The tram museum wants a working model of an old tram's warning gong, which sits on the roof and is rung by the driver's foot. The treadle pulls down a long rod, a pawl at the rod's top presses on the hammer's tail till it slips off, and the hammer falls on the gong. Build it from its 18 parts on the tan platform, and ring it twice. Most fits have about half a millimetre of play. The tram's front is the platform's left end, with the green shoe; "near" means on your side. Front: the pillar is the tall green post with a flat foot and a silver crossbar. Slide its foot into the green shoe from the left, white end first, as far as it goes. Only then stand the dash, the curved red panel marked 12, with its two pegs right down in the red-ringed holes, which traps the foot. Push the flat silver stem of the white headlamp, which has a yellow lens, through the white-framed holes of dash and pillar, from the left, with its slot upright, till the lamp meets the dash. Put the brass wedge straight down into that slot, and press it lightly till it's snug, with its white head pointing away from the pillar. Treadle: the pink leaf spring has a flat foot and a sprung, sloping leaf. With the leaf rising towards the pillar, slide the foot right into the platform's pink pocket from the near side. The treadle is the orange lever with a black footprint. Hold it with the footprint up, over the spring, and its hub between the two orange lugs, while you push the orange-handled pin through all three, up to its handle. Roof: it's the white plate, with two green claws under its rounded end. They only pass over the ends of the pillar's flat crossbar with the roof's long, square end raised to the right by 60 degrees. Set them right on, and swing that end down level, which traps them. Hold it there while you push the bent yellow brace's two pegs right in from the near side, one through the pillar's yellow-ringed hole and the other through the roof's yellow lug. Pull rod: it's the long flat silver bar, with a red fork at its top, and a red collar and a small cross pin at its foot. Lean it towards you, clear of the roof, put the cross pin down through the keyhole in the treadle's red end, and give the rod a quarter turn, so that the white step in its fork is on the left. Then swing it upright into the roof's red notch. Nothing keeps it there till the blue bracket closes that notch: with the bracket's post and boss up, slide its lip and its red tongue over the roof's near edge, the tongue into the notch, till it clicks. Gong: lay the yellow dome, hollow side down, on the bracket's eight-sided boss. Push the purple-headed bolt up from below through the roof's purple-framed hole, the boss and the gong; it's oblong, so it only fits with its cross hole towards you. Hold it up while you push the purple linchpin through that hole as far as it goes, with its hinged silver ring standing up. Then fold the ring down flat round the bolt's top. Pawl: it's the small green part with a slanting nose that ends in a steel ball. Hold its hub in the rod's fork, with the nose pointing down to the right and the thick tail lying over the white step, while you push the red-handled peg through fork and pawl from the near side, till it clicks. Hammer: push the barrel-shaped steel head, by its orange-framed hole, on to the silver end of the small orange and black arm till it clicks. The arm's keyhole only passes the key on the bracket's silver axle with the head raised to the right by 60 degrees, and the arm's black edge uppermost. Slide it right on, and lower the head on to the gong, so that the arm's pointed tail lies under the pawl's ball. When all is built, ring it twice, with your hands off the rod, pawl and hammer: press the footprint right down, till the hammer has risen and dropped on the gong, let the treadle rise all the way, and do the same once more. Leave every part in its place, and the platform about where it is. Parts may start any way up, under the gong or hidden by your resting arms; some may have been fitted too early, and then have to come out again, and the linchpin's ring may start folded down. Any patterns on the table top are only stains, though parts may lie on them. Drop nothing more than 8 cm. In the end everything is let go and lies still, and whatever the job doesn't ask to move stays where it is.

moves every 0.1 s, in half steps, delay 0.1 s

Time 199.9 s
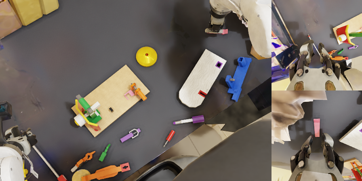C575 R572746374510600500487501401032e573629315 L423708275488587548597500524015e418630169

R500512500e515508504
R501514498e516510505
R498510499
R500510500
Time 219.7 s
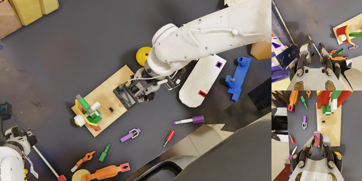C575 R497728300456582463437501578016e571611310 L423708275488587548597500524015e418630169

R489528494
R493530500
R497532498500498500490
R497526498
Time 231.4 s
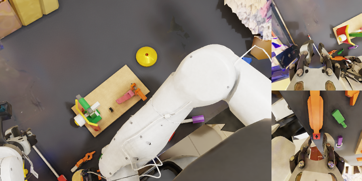C575 R493748251500600499475501597038e537636294 L423708275488587548597500524015e418630169

R501514498
R500510500
R501506498
hold
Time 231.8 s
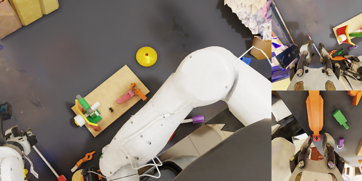C575 R493750251500600498476502597038e538638294 L423708275488587548597500524015e418630169

hold
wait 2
R501500498498498499462
R501500498498498499462
R499500502500500500476
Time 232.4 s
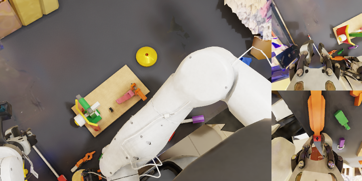C575 R493750250500600498475502597024e538638294 L423708275488587548597500524015e418630169

R500500500500500500477
R500500500500500500477
hold
R500478500
R500454500
R496440502
R496440502
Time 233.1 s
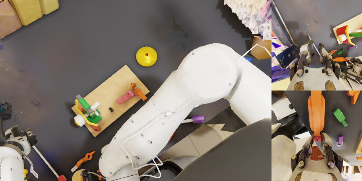C575 R493744250501600498475502597024e539635295 L423708275488587548597500524015e418630169

R499464502e512486511
R497486500e508500509
hold
hold
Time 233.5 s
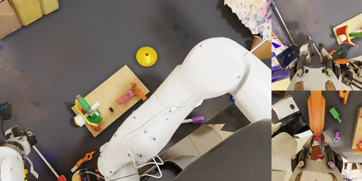C575 R493739250500600498475502597024e542632298 L423708275488587548597500524015e418630169

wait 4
R502480511487506510490
R503462520476512519490
R504452531472516521490
R505450526472514521490
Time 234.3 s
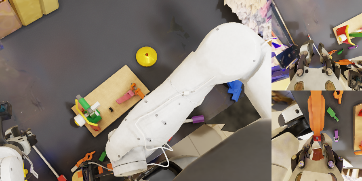C575 R493733253489598484480513597024e553631305 L423708275488587548597500524015e418630169

R505450526470516523490
R505450526470516523490
R505450526472516521490 L522486507510504487530
R505450526473516522490 L546474512516508475530
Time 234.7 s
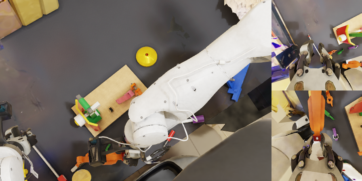C575 R494723258472590466487531594024e573632314 L425707276492586551597496522026e418631168

R504450525472514524490 L550466513517508470519
R505450526470514523490 L550466513518508469500
R505452526470516520490 L549466514518508469500
R505452526472516521490 L549470512517510470500
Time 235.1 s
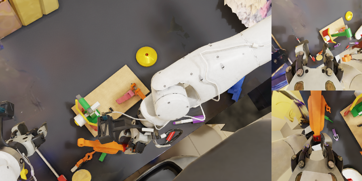C575 R494714262456577454489546588024e590633317 L435701278512579560595474515044e419631164

R505452526470516523490 L549468514517510470500
R505452526470516523490 L548470513517508470500
R504452528472516521490 L548468513518508469500
R504452528472514521490 L548470513517508468500
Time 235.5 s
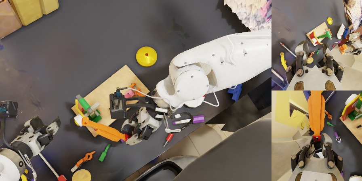C575 R495702268438556445489563577024e606637315 L448693282536563568586450501044e419632162

R504452528472516521490 L546470512516508469500
R504454531472516521490 L549470514517508470500
R504452528470516523490 L551470516517508470500
R504454531470516520490 L552470514518510469500e499526512
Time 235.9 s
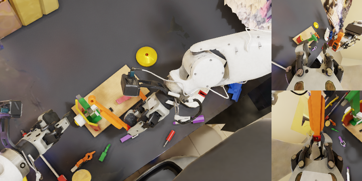C575 R496692273425533443485576563024e616640312 L458686284553544573573432489044e419635163

R506454529470514520490 L550470513518510469500e499530514
R504454531472516521490 L550472513517508468500
R506454529472516521490 L552472514516510469500
R507454528472514521490 L552472514516510469500
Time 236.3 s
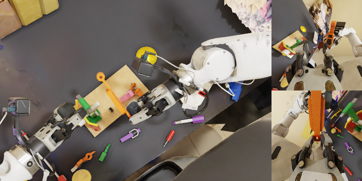C575 R497681279416508447478585548024e621643310 L469679287566521572554420474044e419640167

R502474517483508512490 L546472515516508472500
R500494507495504504490 L540478510514508475500
L531482508510506480500
L515492506506502489500
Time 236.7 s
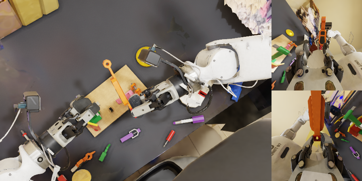C575 R497678281414500450475587543024e623644309 L477674289572502570537415463044e419644172

L514492505504502491500
L515490506504502491500
L516490505504502491500
L512490504504502491500
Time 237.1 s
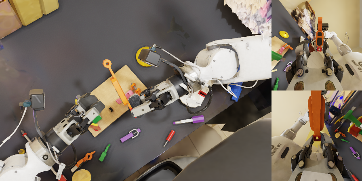C575 R497678281414500450475587543024e623644308 L480672290573495568532414460044e420646174

L512492504504502491500
L512492504505502494500
L512492504505502494500e506522505
L508494503505502494500e505522504
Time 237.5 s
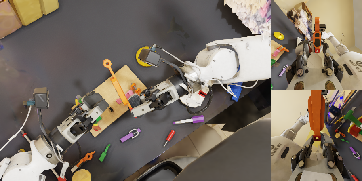C575 R497678281414500450475587543024e623644308 L483670290573489567526414457044e420648176

L503498502
hold
hold
hold
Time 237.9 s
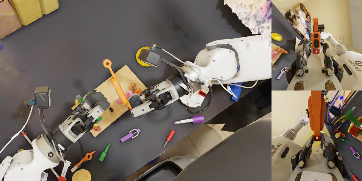C575 R497678281414500450475587543024e623644308 L483670291574487566525414456044e421651177

hold
L515498514
L525496524
L524492521501498498500
L518492519
L519496514
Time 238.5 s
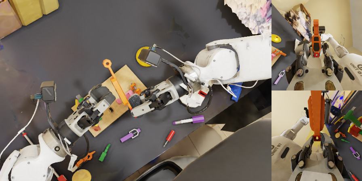C575 R497678281414500450475587543024e623644308 L487669295572486568525414456044e421652180

L519496512
L512496511
L507496508
L507496508
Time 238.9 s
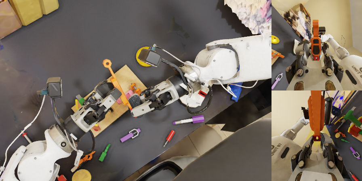C575 R497678281414500450475587543024e623644308 L490669297573486567524414456044e422653183

L508496509
L512496511
L507498510e504512505
L502498504500500500460e504510501
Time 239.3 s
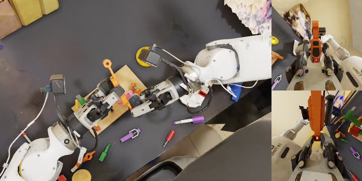C575 R497678281414500450475587543024e623644308 L492668299573486567524414456044e422654184

L500500500500500500460
L500500500500500500463
L500500500500500500463
L500500500500500500463
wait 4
R500502500500500500514
R500502500500500500514
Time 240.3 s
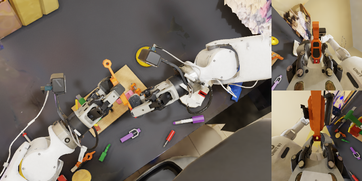C575 R497678281414499450475587542025e623644308 L492668299573486567524414456037e422655184

R500502500500500500512
hold
hold
hold
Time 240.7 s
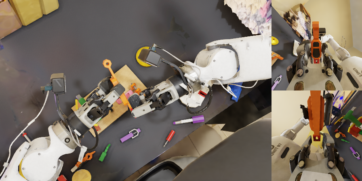C575 R497678281413500450475587543037e624644308 L492668299573486567524414456037e422655184

hold
R520500510
R536500519
R535500526
R521498516
R516498512
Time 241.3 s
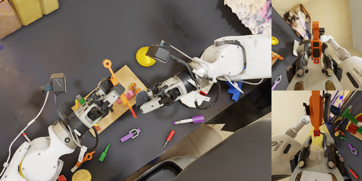C575 R503678284414500450475587542037e628643306 L492668299573486567524414456037e422655184

R519496512
R518498513
R514498511
R513498510
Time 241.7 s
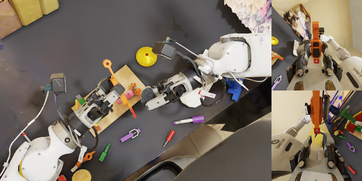C575 R506678286414499450475587542037e630643305 L492668299573486567524414456037e422655184

R513498510
R513498510
R513498510
R508498506
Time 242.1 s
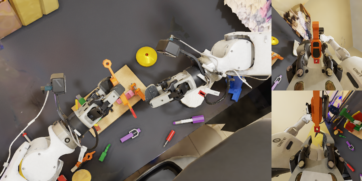C575 R509678288414499450475587542037e631642304 L492668299573486567524414456037e422655184

R502498504
hold
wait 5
R503530510499510494500 L503508502500506510490
R507558518498520489500 L505518504498514519490
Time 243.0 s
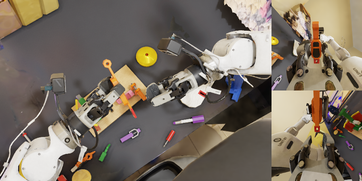C575 R509679289412500452477587544037e632643303 L492669299574488566526414455037e422654185

R509564514497520488500 L502518507498512519490
R508562513497520488500 L501518508499512522490
R505570516495522486500 L505524506498516523490
R508564513494520488500 L504518508498512519490
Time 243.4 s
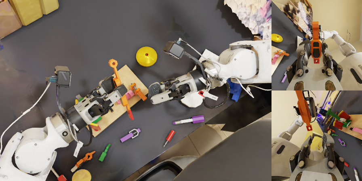C575 R510692293406508467491589544037e634644301 L494673300582501557534418453037e422652189

R508566513497520488500 L504520508499512522490
R508570516498522486500 L505522506498516523490
R507564510497518488500 L504518508497514520490
R507562510497518488500 L502518507499512522490
